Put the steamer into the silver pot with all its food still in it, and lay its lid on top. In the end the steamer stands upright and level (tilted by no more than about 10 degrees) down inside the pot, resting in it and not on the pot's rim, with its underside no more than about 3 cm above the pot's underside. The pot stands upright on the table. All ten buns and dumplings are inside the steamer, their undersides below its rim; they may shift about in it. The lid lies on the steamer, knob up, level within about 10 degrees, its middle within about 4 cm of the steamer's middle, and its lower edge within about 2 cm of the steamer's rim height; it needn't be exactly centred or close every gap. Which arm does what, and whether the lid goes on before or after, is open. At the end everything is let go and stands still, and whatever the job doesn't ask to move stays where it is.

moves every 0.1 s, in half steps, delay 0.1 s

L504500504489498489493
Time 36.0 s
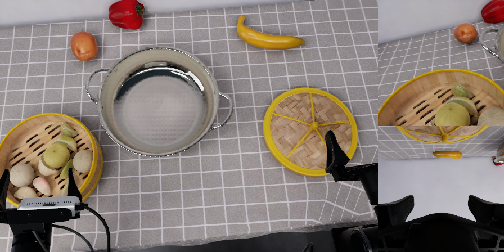C570 R580657301484518597401495485100 L435662282486530594597524507100

L507498507478498476493
L511496513471496467489
L512494517470494463492
L512498521465490464488
L511500525465488466492
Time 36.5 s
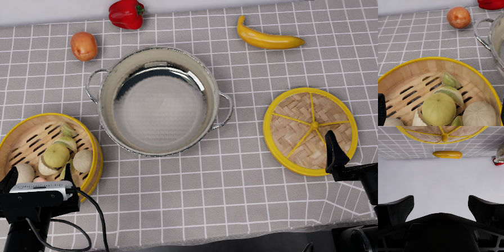C570 R580657301484518597401495485100 L436662284489547588599509507085

L511504529463486466488
L515506534465484468491
L516510538463480470487
L512512541462478474491
L511518545462474480487
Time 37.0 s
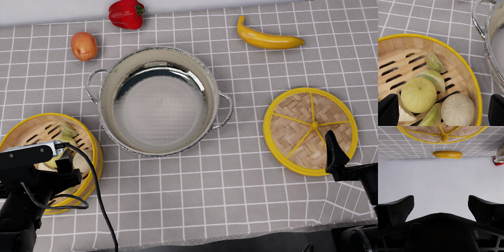C570 R580657301484518597401495485100 L438663290493569572598491517065

L515524548464472482491
L517530550463470484486
L515536552463468488490
L519542552467468493486
L519542546470470497490
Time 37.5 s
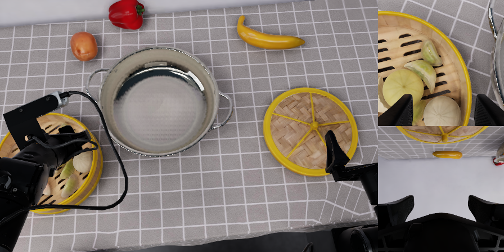C570 R580657301484518597401495485100 L441668300490586550591488539044

L516536538476474500495
L513530529482478502492
L512528523486482503492
L510524519488486503500
L509520515490490503500
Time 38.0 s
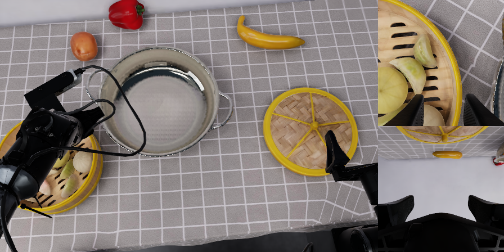C570 R580657301484518597401495485100 L444676307484593534584495554029

L507516513492490503500
L505514509494492501500
L505514509494492501500
L507514509494494503500
L507514511494494503500
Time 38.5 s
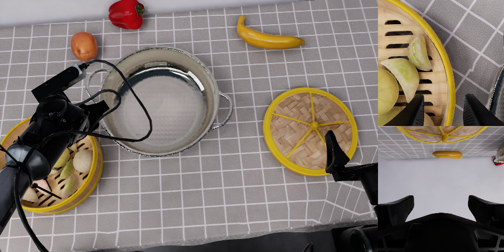C570 R580657301484518597401495485100 L445679309481594529581498559029

L505510507496496504500
L502506502
hold
hold
hold
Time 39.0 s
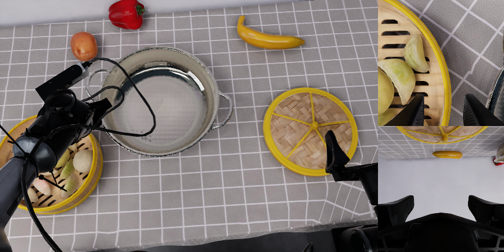C570 R580657301484518597401495485100 L446680310480594527580499560029

hold
hold
hold
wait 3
L502520502500500500494
L502538502500500500494
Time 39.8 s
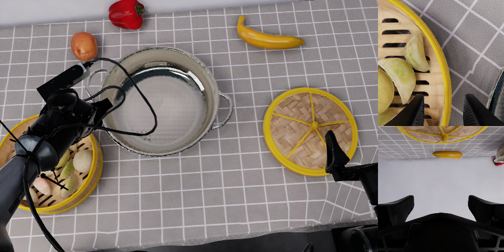C570 R580657301484518597401495485100 L446681310479594526579501561028

L500538500
L502538500
L504534502
L504534502
L502528502
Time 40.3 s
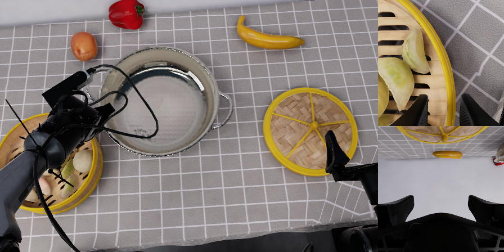C570 R580657301484518597401495485100 L445687310478594525579502561023

L502524500502502498494
L502522500500502498494
L502522500
L502522500
L502520500
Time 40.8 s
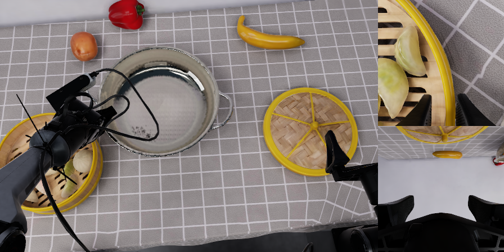C570 R580657301484518597401495485100 L445691310478594525579502561018

L502518500
L502512498
L502508498
L502506498
L502506498
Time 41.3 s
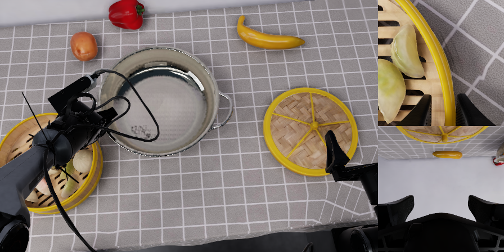C570 R580657301484518597401495485100 L445693311478594525579502561018

L502506498
L500504498502500498483
L500502498502500498483
L498500498500500500492
L498500498500500500492
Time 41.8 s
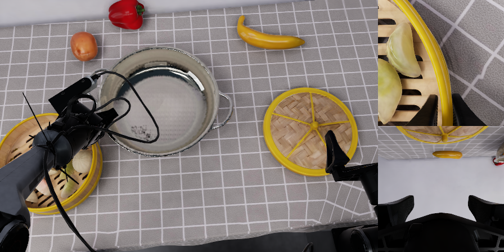C570 R580657301484518597401495485100 L446694310479594526579501561009

L498500498500500500492
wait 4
L500478498
L500454498
L498416498
L496382502
L498364504
L500360502500504502492
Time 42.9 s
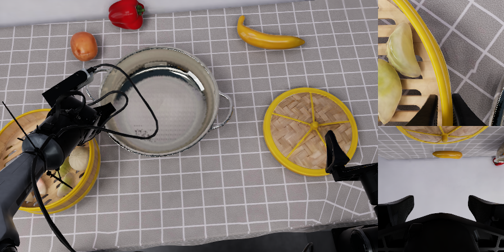C570 R580657301484518597401495485100 L446683310480594526579500561009

L516382500500514502492
L530404499500522500492
L554438502500536500492
L576462506500546500492
L590474509502552500492
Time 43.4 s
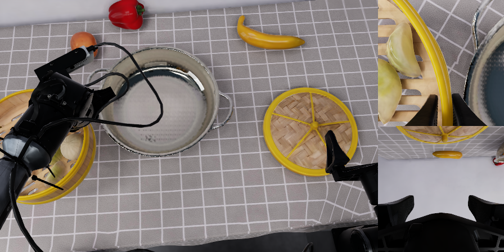C570 R580657301484518597401495485100 L451667311483595528586501551009

L593478512502554500492
L595482514502554500492
L595486514502554500492
L597486516502554498492
L599486518504556498492
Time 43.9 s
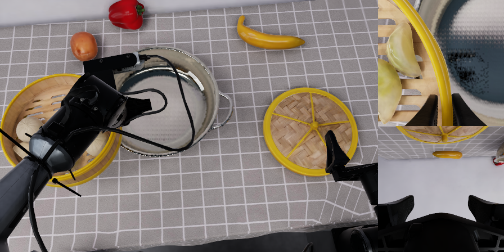C570 R580657301484518597401495485100 L468666311492595530598502518009

L600484520504556496492
L603484519504556496492
L603482519504556496492
L603482519506556497492
L573480516506540497492
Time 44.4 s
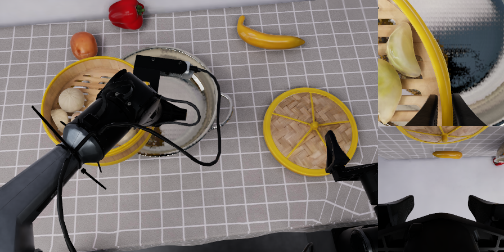C570 R580657301484518597401495485100 L486668312504596529598501482009

L567480515506536497492
L563480515506534497492
L565478515506534497492
L553478511505526494492
L547476513505522494492
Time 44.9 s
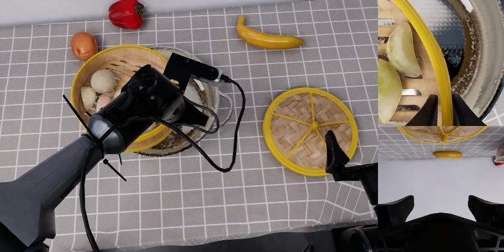C570 R580657301484518597401495485100 L497669313510596527592501461009

L543476512507520495492
L541476512507520495492
L537476510507518495492
L537476510507516495492
L533476509507514495492
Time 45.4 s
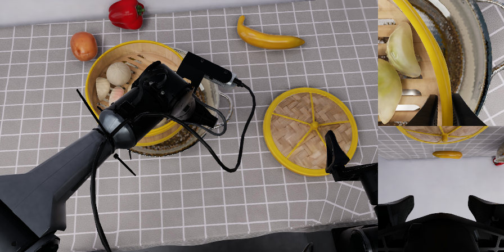C570 R580657301484518597401495485100 L502669314513596525587500451009

L533474511507514495492
L533474511507514495492
L529474511507512495492
L523474508505510494492
L519474508505506494492
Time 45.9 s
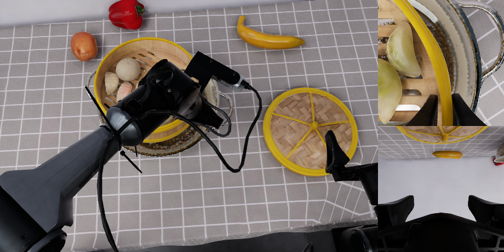C570 R580657301484518597401495485100 L505669314515596524584500446009

L517474508505506494492
L515474508506504497492
L513474507506504497492
L512478505504504496492
L506488503
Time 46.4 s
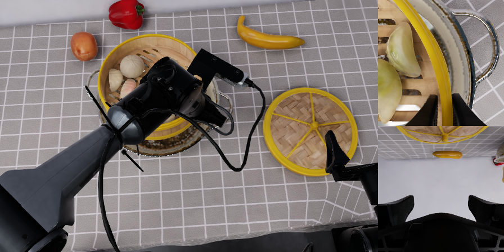C570 R580657301484518597401495485100 L507667315517595525583500445009

L502492500
hold
hold
hold
hold
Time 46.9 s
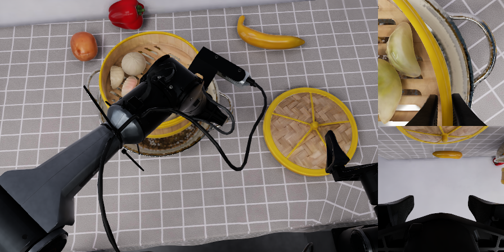C570 R580657301484518597401495485100 L508666315518595526583500444009

L502528498
L502558498502500498492
L502560498
L504566498
L508566501504498498492
L508566501
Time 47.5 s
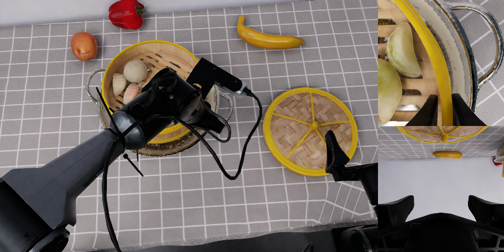C570 R580657301484518597401495485100 L507675314518595526582500443009

L504550502
L502542504
L502536504
L500538502
L500536502
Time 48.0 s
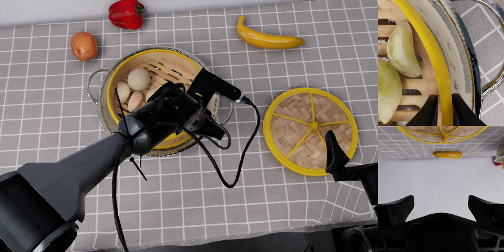C570 R580657301484518597401495485100 L508682314519594527583499444009

L498532502
L500530502
L500528502
L498530502
L498528500
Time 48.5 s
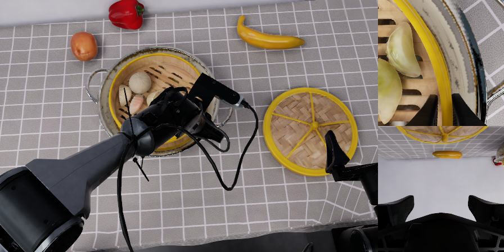C570 R580657301484518597401495485100 L508686314519594527583499444009

L498522500
L498518500
L498514500
L498514500
L498514500
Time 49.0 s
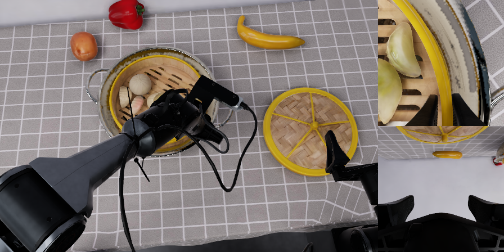C570 R580657301484518597401495485100 L508688314519594527583499444009

L498514500
L498510500
L500506500
hold
hold
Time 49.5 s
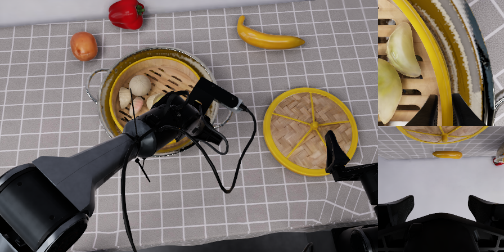C570 R580657301484518597401495485100 L508690314518594528583500444009

hold
hold
L500500500500500500514
L500500500500500500510
L500500500500500500507
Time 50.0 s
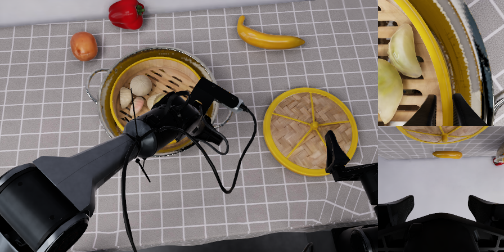C570 R580657301484518597401495485100 L508690315519594528583501444015

hold
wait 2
L498466498
L498432498
L498402498
L496390496
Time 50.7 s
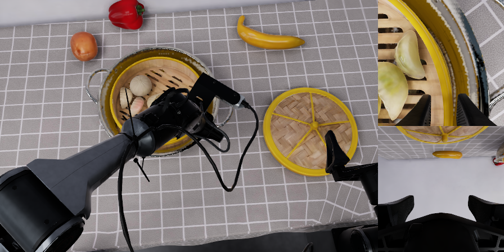C570 R580657301484518597401495485100 L509684315519594529582501443019

L497426494
L495464491
L495492491
L495500491
L497500494
